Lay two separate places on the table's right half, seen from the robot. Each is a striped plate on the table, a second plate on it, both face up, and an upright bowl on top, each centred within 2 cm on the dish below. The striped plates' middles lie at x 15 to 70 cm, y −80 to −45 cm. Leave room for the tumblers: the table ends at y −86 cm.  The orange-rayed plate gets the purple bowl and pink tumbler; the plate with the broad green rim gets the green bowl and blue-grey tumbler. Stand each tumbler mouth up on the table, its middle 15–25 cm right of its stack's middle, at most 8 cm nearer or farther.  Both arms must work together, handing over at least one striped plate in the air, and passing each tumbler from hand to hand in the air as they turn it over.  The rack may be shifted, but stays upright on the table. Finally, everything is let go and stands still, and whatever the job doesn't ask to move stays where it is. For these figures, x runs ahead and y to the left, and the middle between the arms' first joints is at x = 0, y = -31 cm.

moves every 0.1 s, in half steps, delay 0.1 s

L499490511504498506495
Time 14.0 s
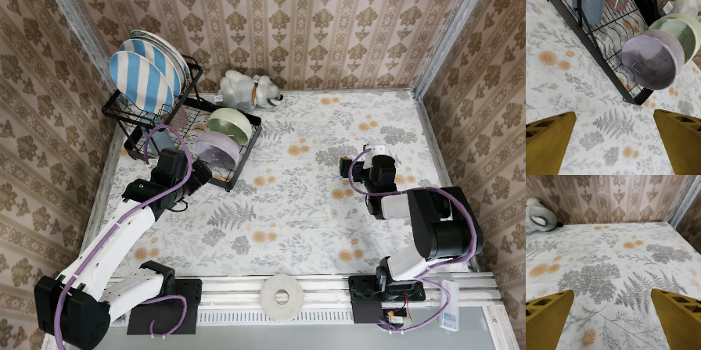C560 R575718390499545589600501501097 L444697359503581559580463547097

L499480522508496512495
L495462540513492524489
L495438557522488532491
L490416573530484540486
L484410576532482546490
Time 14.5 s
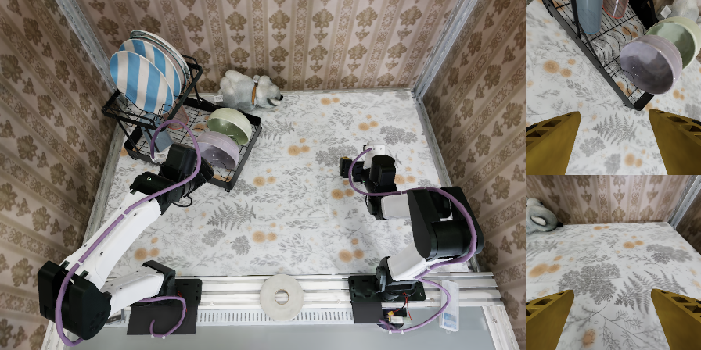C560 R575718390499545589600501501097 L445695363494579561584471546083

L479410578533478548485
L477408578534478549490
L476406575534480551485
L478402576535480552490
L482398577537480553485
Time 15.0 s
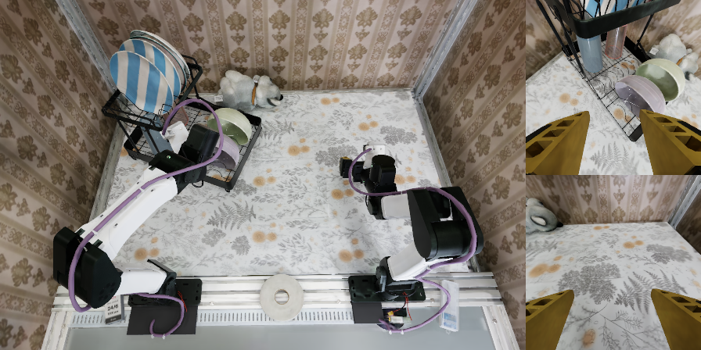C560 R575718390499545589600501501097 L445682378467563570585488551057

L484398576536482554490
L485396575536482554485
L485394575535480552489
L488396569534482549487
L488400563534482546492
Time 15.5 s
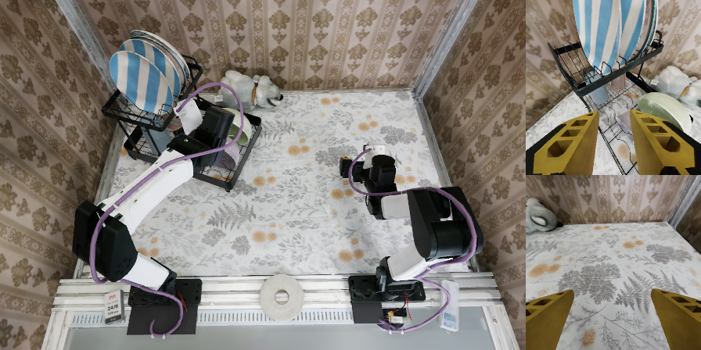C560 R575718390499545589600501501097 L444671390448540576583504555036

L489412548529484538492
L490420540526484530495
L493438525519488520500
L493452515515490511500
L492462507511490505500
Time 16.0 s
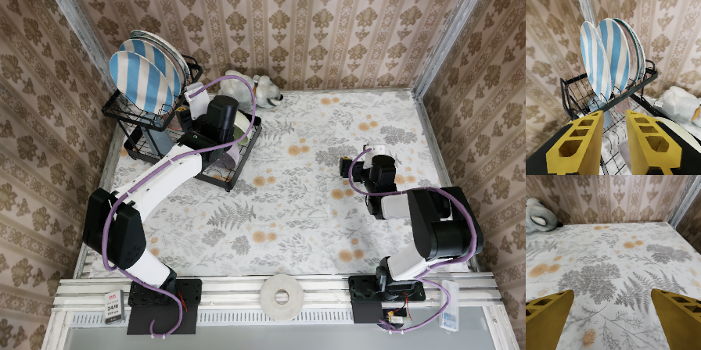C560 R575718390499545589600501501097 L444662398440520577580513559026

L494472504509492504500
L494474504507492503500
L496476505506494501500
L494480504506494501500
L496480505506494501500
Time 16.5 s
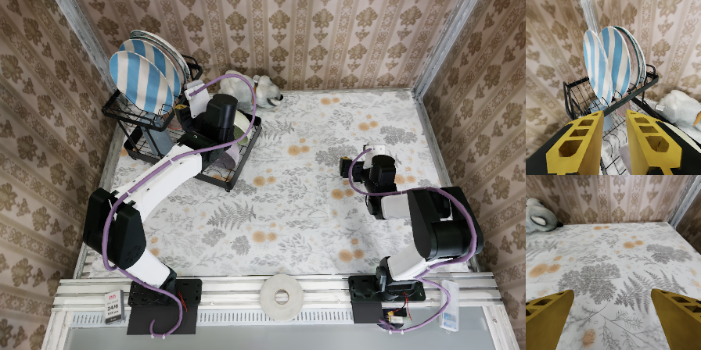C560 R575718390499545589600501501097 L444661398439518577579513560026

L496480505506494501500
L496480505506494501500
L496480505506494501500
L496480505506494501500
L496482503506494501500
L495488502
L496494500
L497496501
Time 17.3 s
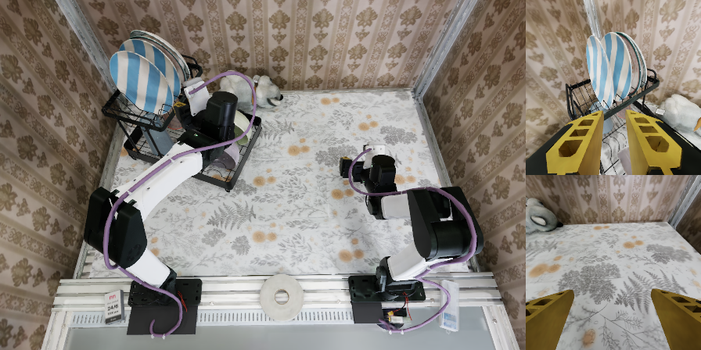C560 R575718390499545589600501501097 L444658399437516576578512562026

hold
hold
R494486495497498507500 L483502517499492502500
R488474488492496512500 L470506532499486502500
R479446479487494523493 L453512549497478501500
R468418479487492533493 L445516556496474503500
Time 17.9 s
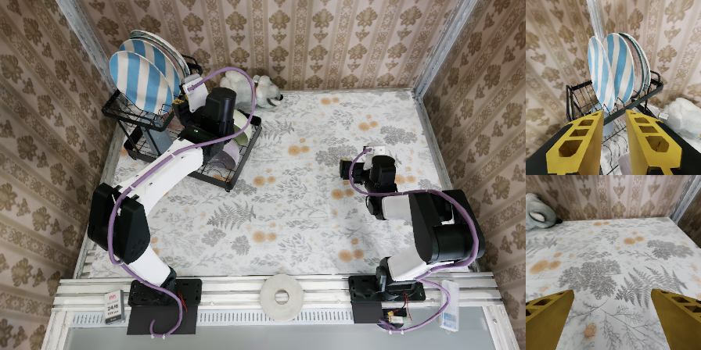C560 R575718388498549587600503501095 L441658402433515573574512566026

R461406475481490540491 L449516549497480501500
R460418468475488544494 L453518535495486502500
R468454465472490536500 L467516518495494502500
R467460458470488537494 L476510518
R463450456469488538494 L479508521
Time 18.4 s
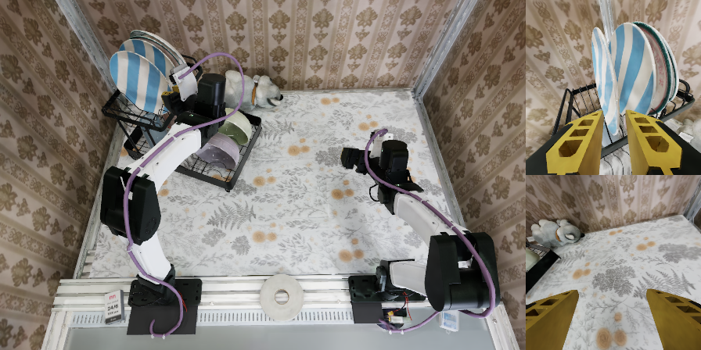C560 R568701384482554582597526505082 L431661411424515564565514575026

R470444466478490534500 L485510522
R465426466481490535494 L493510519
R461426460478488538495 L505508513499506497500
R467438462480490533500 L508506511499508497500
R463428461479488536500 L508506511499506497474
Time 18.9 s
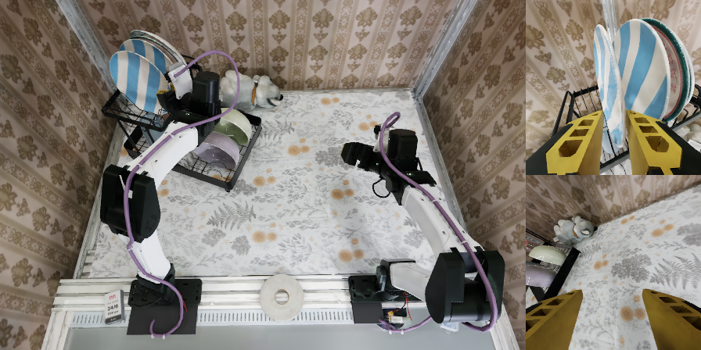C560 R564692380468559574590543505074 L428661412423514562564514576026

R457428456476486542500 L508508511499506497474
R449420452474486547494 L504500506501504498491
R444418450473484549494 L501490503501502498500
R439428445470484550500 L497468496507498503500
R439430447469484552500 L493444492515496507500
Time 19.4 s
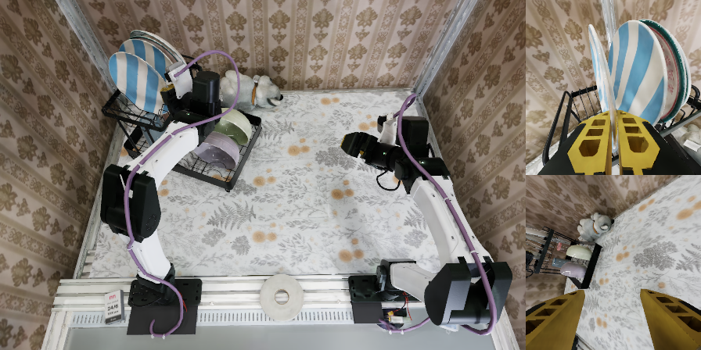C560 R555678374448558562576565503069 L428661413424514563565513575005

R436434448469484552500 L502422501519504520496
R434434447468482554500 L510404507525512532496
R435434450468482554500 L525398503528514535496
R432432451468482554500 L538384498530516534496
R433434454470482550500 L554382488530520534496
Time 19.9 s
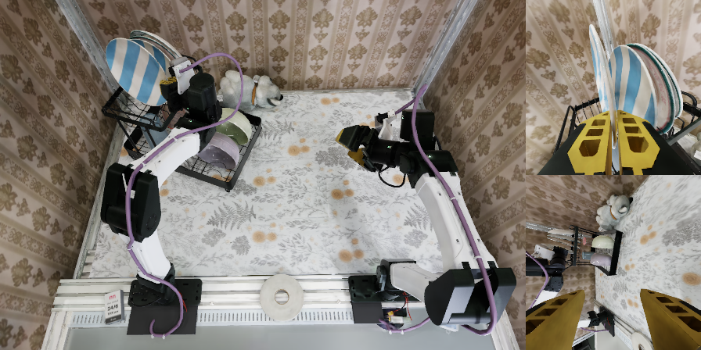C560 R547670368430550551556583495069 L429654415424500565564521574005

R437434455474482547500 L569396479527524537496
R451442464480486537500 L580424465517528539496
R463446472488488530500 L587444455511530538496
R473450478495490524500 L584456453505530536496
R479454484500490518500 L583454444504532533496
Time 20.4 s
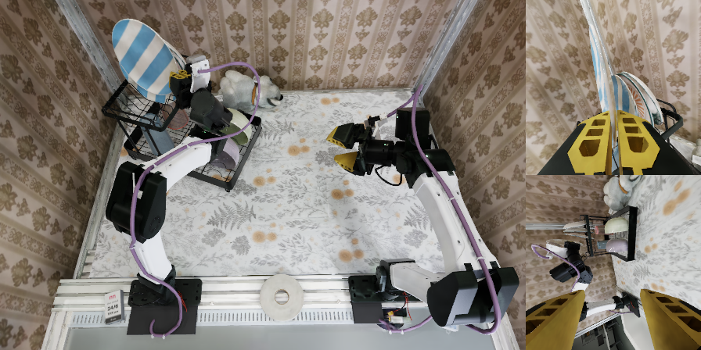C560 R539664363418541540536591481069 L442646410432484572565533569005

R483460485505492513500 L581444436508532530496
R486464487507492508500 L578438426509534528496
R488466488508492506500 L556426438516528518496
R488468488508492506500 L552426436517528517496
R488468488508492506500 L555432433514530518496
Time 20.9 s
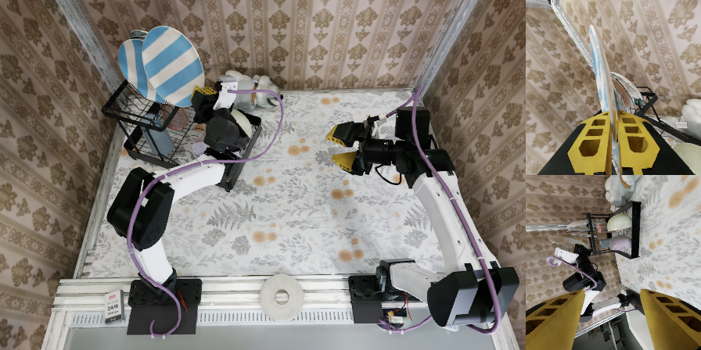C560 R538663363416539539534592480069 L456648401443482580566549557005

R488468488508492506500 L566444425510532522496
R488468488508492506500 L555442439512528517496
R490468489508492506500 L555444439511530518496
R492470489509494504500 L554452437508530521496
R494476493507496503500 L550454435505530522496
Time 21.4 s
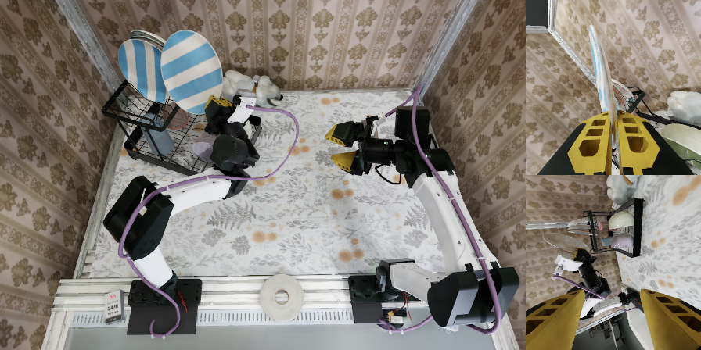C560 R537662362415538537533593481069 L466649393454481587564560547005

R496482494507498503500 L558456432504536524496
R496482494505498503500 L561462431500540529496
R498482495506498501500 L554472437494542532496
R498486495506498501500 L554482446491546538496
R498486495506498501500 L554490455488548541496
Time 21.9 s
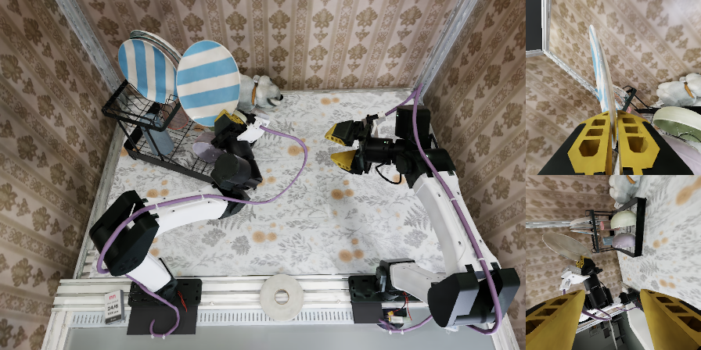C560 R537661362415537537532593482069 L474650381469483593559573533005

R498486495 L554500459485548542496
R498486495 L559508459483550541496
R498486495 L560512457481552540496
R498486495 L557516454480552537496
R498486495 L553516452479550535496
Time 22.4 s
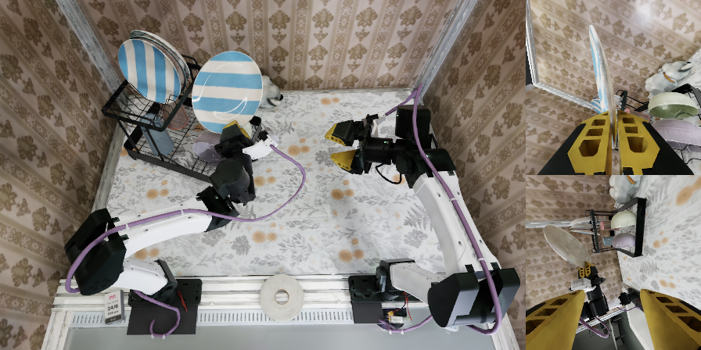C560 R537661362415537537532593482069 L481653375491492599541590511005

R498486495 L552520449479548532496
R498490495 L548520449478546529496
R499494497 L546514449477544527496
L542504449476542522496
L539486450480538515496
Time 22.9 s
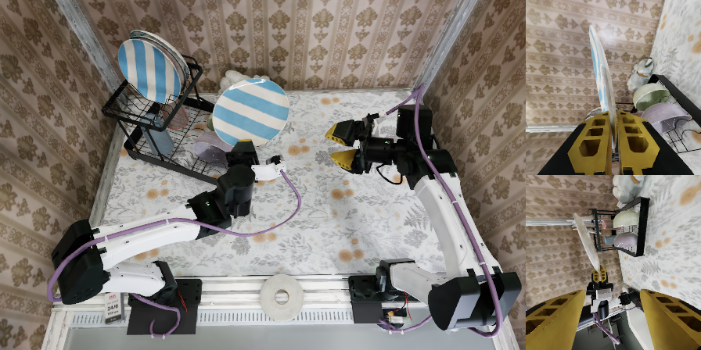C560 R537659361414536538532593484069 L490665367515516598507598483005

L533472453483534508496
L526462459489528499496
L519458465491522496496
L516454470495518491496
L514448474497516488496
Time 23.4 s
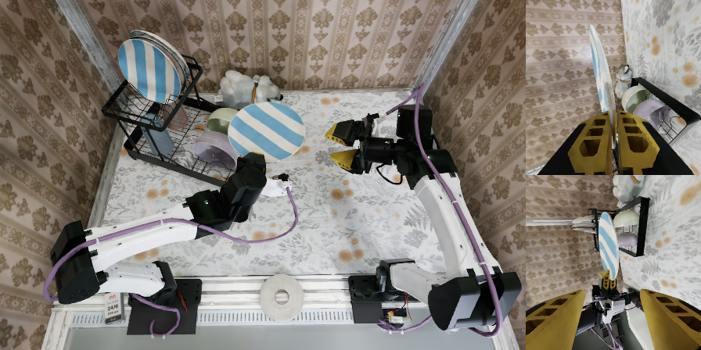C560 R537659361414535537532593484069 L494670361524532592488595470005

L514446475498514486496
L512442479501512483496
L514442480501512483496
L516444481500512485496
L515440483503510484496
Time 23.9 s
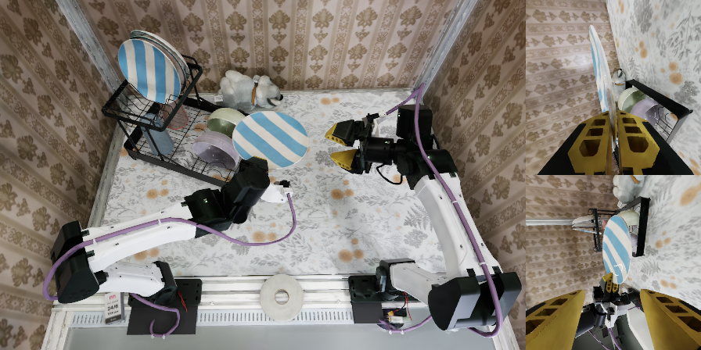C560 R537659361414535537532593485069 L496673358528540587479591465005

L512440488505508480496
L511442492507504479496
L510442493507504479496
L509438495508502477496
L509438495508502477496
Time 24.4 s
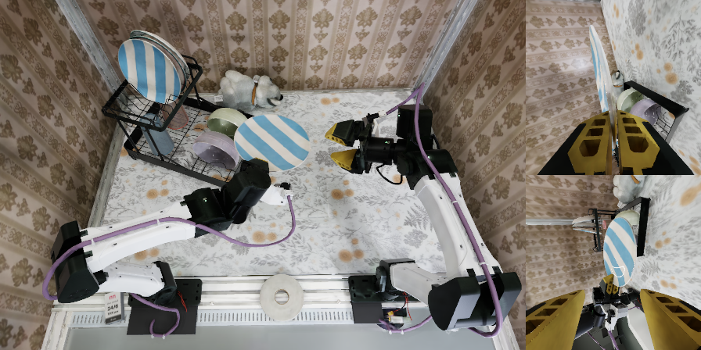C560 R537659361414535538532593485069 L496673357529542586477590463005

L509438495509502476496
L511436496509502476496
L511438496509502476496
L511438496509502476496
L511438496509502476496
L511436496509502476496
L511436496509502476496
L509440495508502477496
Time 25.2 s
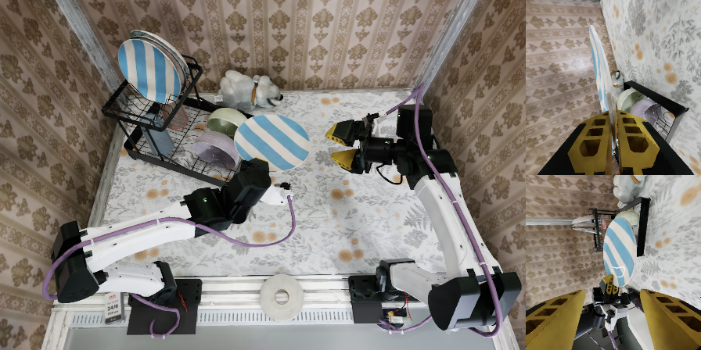C560 R537659361414535538532594485069 L496672357529542586477590464005

L506446496508502477496
L506448496507502479496
L506448496507502479496
L506448496507502479496
L506448496507502479496
L506448496507502479496
L504450495507502479496
L504456497507500481496
